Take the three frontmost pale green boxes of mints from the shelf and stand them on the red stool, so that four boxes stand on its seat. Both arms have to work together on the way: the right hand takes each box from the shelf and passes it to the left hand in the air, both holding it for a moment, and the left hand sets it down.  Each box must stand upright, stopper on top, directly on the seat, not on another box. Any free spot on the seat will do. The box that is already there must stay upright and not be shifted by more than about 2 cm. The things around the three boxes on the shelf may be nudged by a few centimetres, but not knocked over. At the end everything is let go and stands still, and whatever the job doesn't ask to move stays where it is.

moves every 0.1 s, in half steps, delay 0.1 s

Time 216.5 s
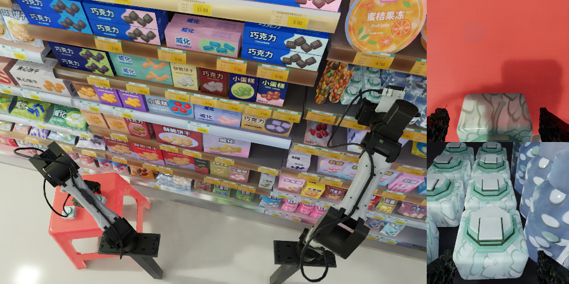C558 R622688403523532592597500476063 L364824373518598497529498596071

hold
hold
hold
hold
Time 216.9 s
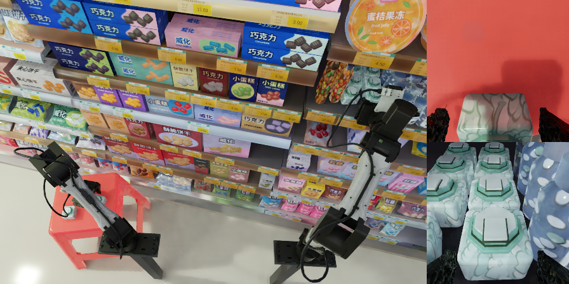C558 R621688403523532592597500476063 L364824373518598497529498596071

R500500500500500500460
R500502500498500500460
R500502500498500500460
R500502500498500500460
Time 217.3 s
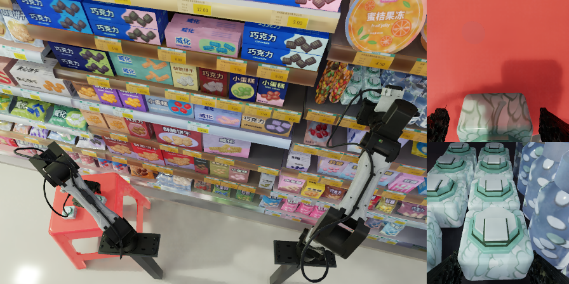C558 R622688403523532592597500476052 L364824373518598497529498596071

R500502498498500500460
hold
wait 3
R498488492502500498490 L500486500
R497476486505502497490 L500474500
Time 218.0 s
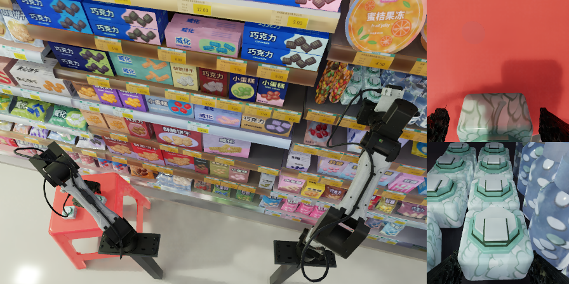C558 R622688403522533592597500476052 L364824373518598497529498596071

R492464465508504492490 L500448500
R487452441514506489490 L502422500
R475450417518508488490 L518406498
R466462405518508488490 L535406492495502495500
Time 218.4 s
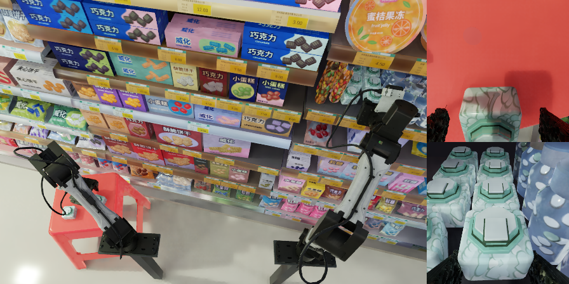C558 R619683398524528593597498475052 L361815376515599500529496595071

R465486407514508489490 L564424485492504492500
R465502418512506491490 L590440482489504486500
R459512427510504492490 L604452481487504487500
R454514431508500492490 L603454483487502487500
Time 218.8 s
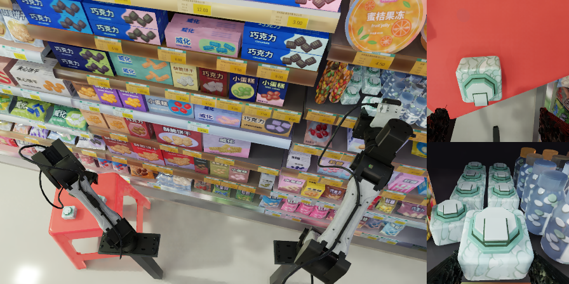C558 R611680384527520594596495474052 L369805377514599499535496594071

R443516445507494494490 L599454486489500488500
R433524458503486495490 L596452489492498490500
R423540478496478499490 L595454487492496490500
R420552491490474502490 L597454486492496490500
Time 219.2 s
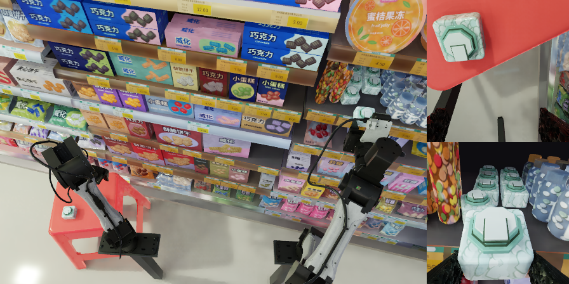C558 R601680376522515596597493479052 L381798379514599497540497592071

R420556498486472503490 L597456486491496488500
R422558499486472503490 L599456486489496488500
R424556499486472501490 L599456484489496488500
R423556497488474501490 L598456482489496488500
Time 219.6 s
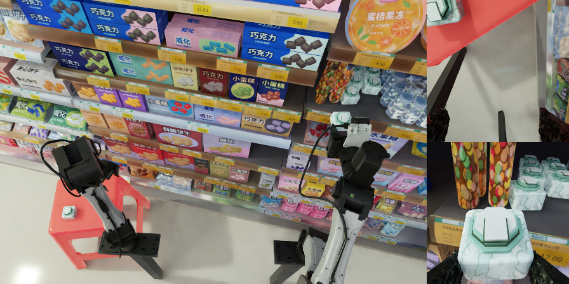C558 R586686377504520598600495497052 L393792381514599496543497590071

R423554497488474501490 L598456478487496487500
R425554496490474500490 L595456477487496487500
R429554495490476500490 L595458477487496489500
R431554495490478500490 L593456477487496489500
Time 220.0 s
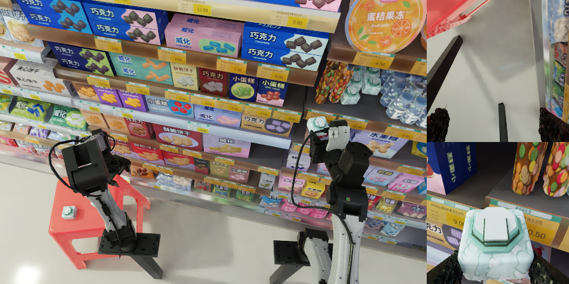C558 R572692377486526596599495516052 L405786383516599494547497588071

R431556495492478502490 L592456479488494490500
R433554495493480504490 L590454480488494490500
R435554494495482503490 L586452483488494492500
R435546494499482504490 L584448489490496492500
